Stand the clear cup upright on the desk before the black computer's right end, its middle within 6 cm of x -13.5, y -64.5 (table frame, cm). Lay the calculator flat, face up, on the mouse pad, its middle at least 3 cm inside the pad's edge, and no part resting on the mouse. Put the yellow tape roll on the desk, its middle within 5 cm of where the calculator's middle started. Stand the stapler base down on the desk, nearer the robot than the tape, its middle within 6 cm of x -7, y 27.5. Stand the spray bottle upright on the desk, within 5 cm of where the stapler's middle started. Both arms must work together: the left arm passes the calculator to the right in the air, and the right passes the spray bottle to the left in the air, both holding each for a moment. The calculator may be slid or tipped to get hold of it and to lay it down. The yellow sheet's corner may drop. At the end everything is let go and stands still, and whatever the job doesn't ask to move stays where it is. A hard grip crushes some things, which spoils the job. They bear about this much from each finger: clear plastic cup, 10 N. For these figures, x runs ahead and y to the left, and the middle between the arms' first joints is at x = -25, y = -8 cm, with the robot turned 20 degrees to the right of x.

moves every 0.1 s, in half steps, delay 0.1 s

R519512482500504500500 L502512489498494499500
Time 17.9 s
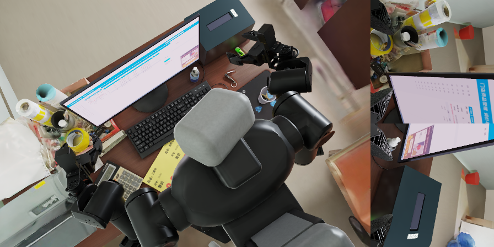C580 R546751377439560553565499576092e603740271 L404749280469559575594505534092e481740189

R536524464498510499500 L504526479496486495500
R548534453496514499500 L511534473496484492500
R548532453498512499500e532456409 L511532476496484495500
R551534452497512498500e562436411 L511532473496484495500
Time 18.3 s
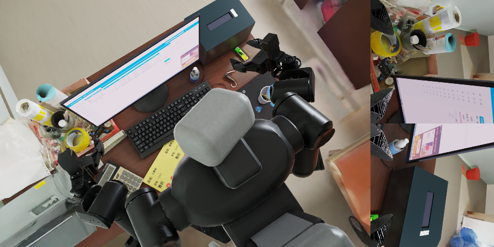C580 R551755370442559556569499572092e603736258 L404754276464562570590504543092e485740189

R558536450496512495500 L514532476496484492500
R557536451498512496500 L511532473496484492500e528496497
R553538449495512497500e556408427 L510530478496486495500e529494496
R557542447493512496500 L507532471494484494500
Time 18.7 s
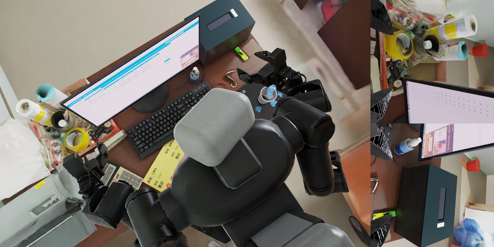C580 R561760362447559561575499566092e613722242 L406760270459565564585502553092e492740189

R554538447495512497500 L511532473496484492500
R553542446494512498500e537404452 L511532476496484495500
R551542445494512498500e534408463 L511532476496484495500
R551542445495512497500 L508532470494484494500
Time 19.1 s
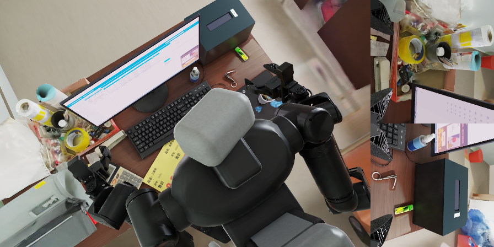C580 R570766353453561564580499559092e621705231 L408767266455569557578500562092e498739189

R548542446494510498500 L503530466494482494500
R548540446494512498500e517430482 L505532467494482494500
R550538447496512499500e518434488 L505534465493482496500
R548540443494510498500 L505534465494484494500
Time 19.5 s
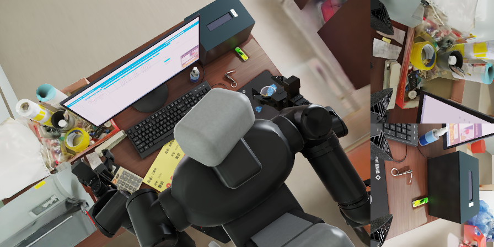C580 R580773344459562567585500553092e624691226 L409773260451572549570499571092e500736185

R547538447494512498500 L505534467494484494500
R528524468497508498500e517466504 L501522477497488498500
R523522472497506498500e524468511 L504522479498490496500
R522518471498504499500 L506524477496488495500
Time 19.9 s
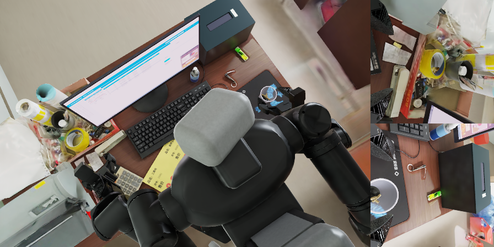C580 R587778336464563568588500547092e625683225 L410778256449575542563499577092e501734181

R526522469497506501500 L504524476496488495500
R521518476e520478513 L504520483497492498500
R518514481498504499500e534474525 L503518485497492498500
R513514480 L507514490498494496500
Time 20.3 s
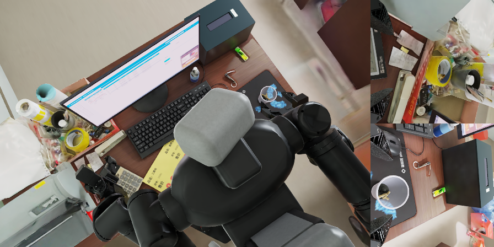C580 R592781332466563570590500544092e627679226 L410782252448577537558500582092e502733180

R508510484497502501500 L506510492e492492483
R508508488e525484524 L501510491498496499500e491488477
R508506491e535480533 L501510488
R506510487498500499500 L503510495499496497500
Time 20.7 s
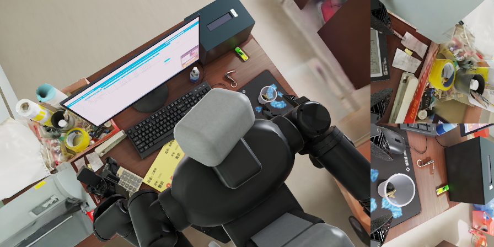C580 R594782330467564570591500542092e632676229 L411784250448578534555500584092e502731177

R508508488 L503508495
R506506492498502499500e526486529 L502506497e485488476
R503504495e528486531 L501504496e483486472
R498504492 L500506493
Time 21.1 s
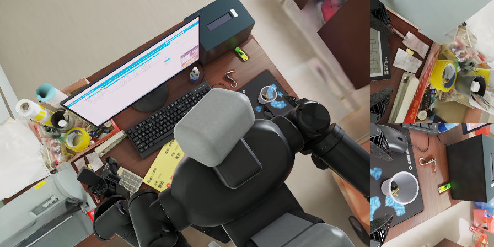C580 R595783329469564570591500541092e635674233 L411785250448578534553499585092e501730175

R502502497
hold
hold
hold
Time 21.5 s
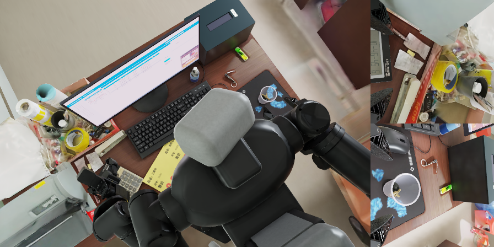C580 R595784328468565569591500541092e636673234 L411785249448579533553500585092e500729174

hold
hold
hold
R501516503500500500483 L492510504496494495460
R501530506500500500483 L483522511494490491460
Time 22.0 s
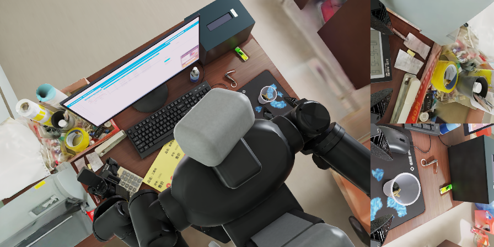C580 R595784328468565569591500541091e637674235 L411786249448579532553500585090e499730175

R499538509502500501486e517532528 L472520517497488493463e463536545
R499538509502500501494e521532533 L473522515497488493481e459528535
R489538517 L483534508496492492494
R485530526 L493538507497496493500
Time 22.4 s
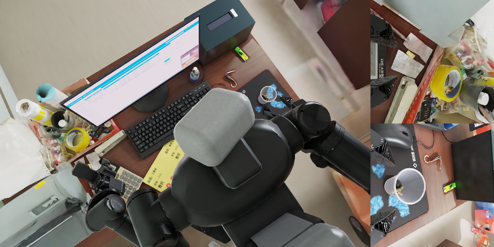C580 R596791330469564570591500541076e639680239 L407791251451583526547500589051e493736182

R483520529 L496538502499500494500e473492479
R487518523 L496530502498500496500e468486469
R488514518 L500528493
R490512515e508514517 L503522499
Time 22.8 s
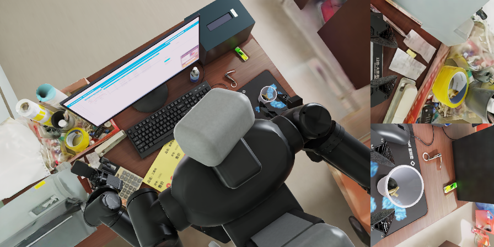C580 R593795335469564570591500541076e640686242 L406797252453585524545500589051e488736181

R492510512e506510516 L503518499499500497500
R493508507 L500514500e472488477
R493508507 L499510502e467484471
R494508508 L500514493497502498500
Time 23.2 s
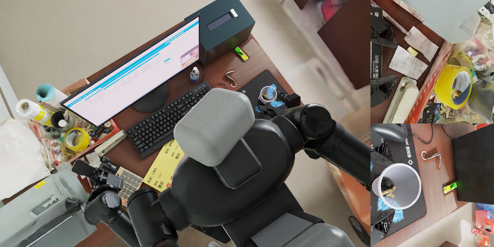C580 R592797337468564570591500541076e641689245 L406800253454586524545499589051e486735179

R494506508 L502514497
R496506507 L498510499
R496504502 L499506502e485492490
Le485492490
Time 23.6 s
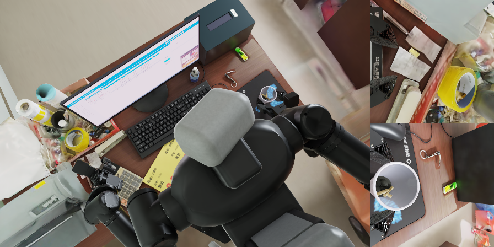C580 R591798339468564570591500541076e641690246 L406802252455586523546500589051e483734177

hold
hold
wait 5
R500500500500500500495 L522498500498508499500
R500500500500500500495 L543498497498518499500
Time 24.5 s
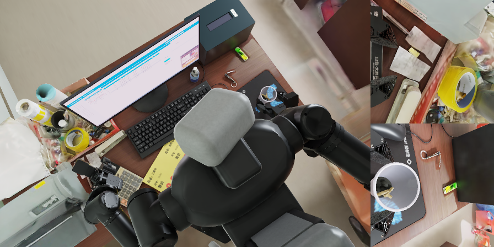C580 R591798339468564570591500541076e641690246 L407803252455586523546500589051e482732174

R500500500500500500495 L560500500500532500500
R500500500500500500495 L567504497500538500500e486444435
R500500500500500500495 L570504492498540499500
R500500500500500500495 L573504488497542498500
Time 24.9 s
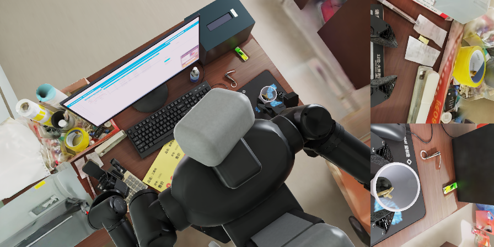C580 R591798339468564570591500541070e641690246 L417802252461586533564499577051e481724165

R500500500500500500495 L571504480496540499500
R500500500500500500495 L570504475497540501500
R500498500500500500495 L564504461498532499500
R500498500500500500495 L557506447497524498500
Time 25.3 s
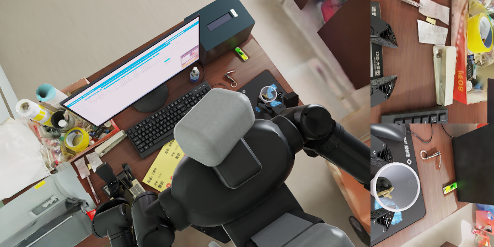C580 R591798339468564570591500541064e641690246 L429802250470586542582500557051e477710154

R500498500500500500495 L548506439497514498500
L541504436497506498500e534440470
R499484509 L536502435e544446477
R498468518 L535502434
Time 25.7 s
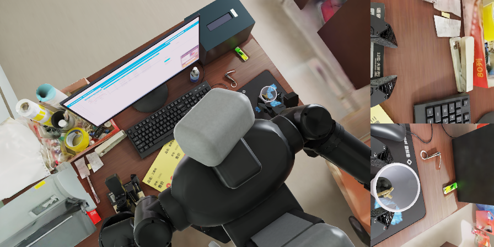C580 R591798339468564570591500541061e641690246 L438802239475586544587500549051e480697147

R498464525 L531502443498496499500
R498472525 L527504448
R499482523500502500500 L515474474506492494500
R498488521 L507446490514488490500
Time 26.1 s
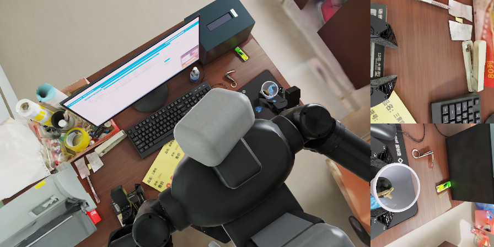C580 R591793342469565570591500541061e643687247 L442802230474586544587500550051e487689145

R498492518 L493430503518486491500
R496492524500502500500 L499452480521482490500
R497494529 L507474457527480489500e564450505
R495494533502502501500 L517492432526476483500
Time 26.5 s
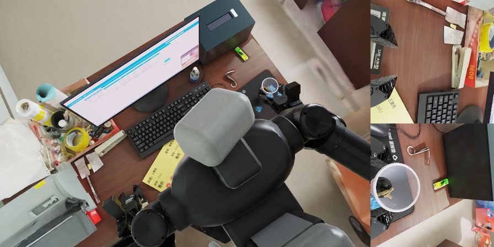C580 R591792347470565570592500539061e644688249 L444790229477580555580483558051e496678144

R496496531502504501500e497522505 L519498428526476483500
R496498531e495522504 L518496430526476486500
R495496533502504501500 L521498432524476485500e511474502
R495496533 L522498435526476483500e492478497
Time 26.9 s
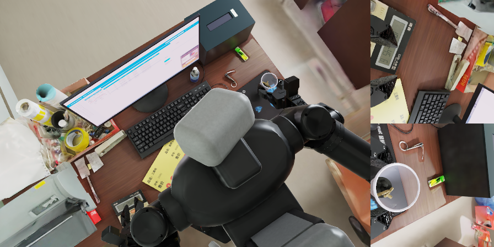C580 R590791352471565570593500537061e643691251 L447788217475569567567463564051e507673146

R494496530502504501500 L528502437527480482500
R496496531 L527504438526478483500
R496498531 L522502442527476485500e498510499
R498498532500502500500 L522504450527476485500e486514496
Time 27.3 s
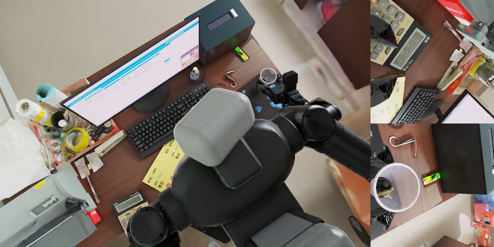C580 R590791357473565571594501535061e643694253 L452787206472560575554445564051e508671146

R499498531501504498500 L529510452526480483500
R499498531 L528512458527480485500
R496498531502504501500 L525514459529478486500
R499498531 L526514462530478484500e490540501
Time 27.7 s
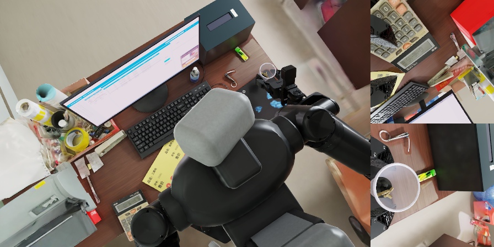C580 R589791363475565572594500533061e643698257 L457787196464545582535425556051e507676146

R496498531500504500500 L526516462528478483500e481538499
R499498531 L531518465526480483500
R498496532502502501500 L529518467527478485500
R500498532502504501500 L527518467530478484500
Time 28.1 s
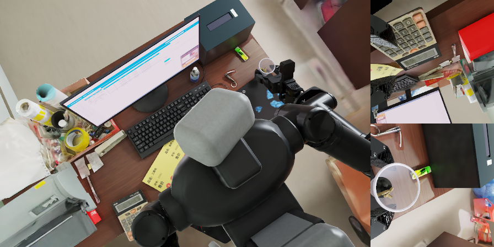C580 R588791369476565572595500531061e643701261 L462789188455531584518412543051e506685147

R499500531 L524522468528478483500e488556511
R497500529500502500500 L519536472527478485500e482570517
R499502531 L521548480527482485500
R498500521e491518506 L509536494517490489500
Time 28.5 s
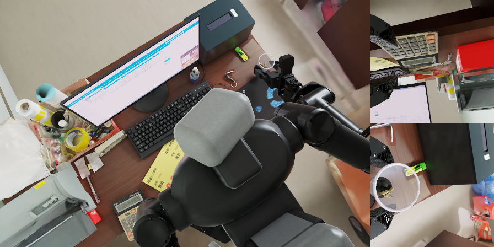C580 R588791374477565573596501529061e643704264 L466793182445519581502403525051e505696150

R500512522500502500500e488526507 L501530498509492494500
R499522526 L499526497509492497500
R497522527 L500528500509492497500
R497520519 L502526501508494496500
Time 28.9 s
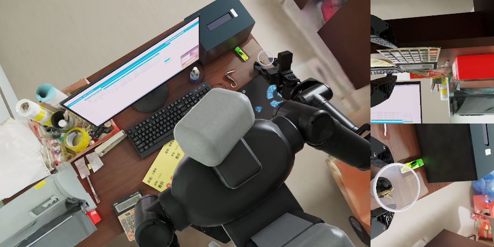C580 R588794379478565573596500528061e641708267 L467799181441515579497401517051e503707155

R497516515 L503520499505496496500
R497514512 L500516500505496496500
R497510512 L500512500504496498500
R498508511 L501512503504498498500
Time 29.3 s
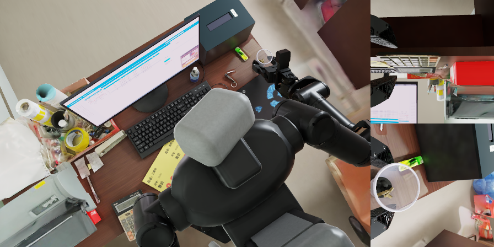C580 R588797382478565573596500528061e640711269 L467803180439514578494401513051e501713158

R499506509 L502510501504498498500e486520510
R497508508 L500510500504496498500
R497508508 L502510504
R497506508 L501508503
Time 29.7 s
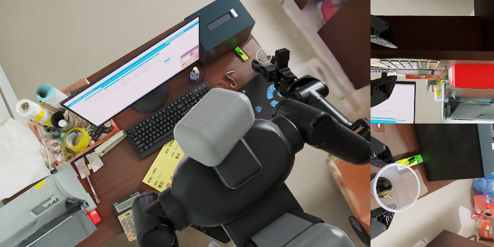C580 R588799383478565573596500528061e639712271 L467805180437513577492401510051e500716160

R499502504
hold
hold
hold
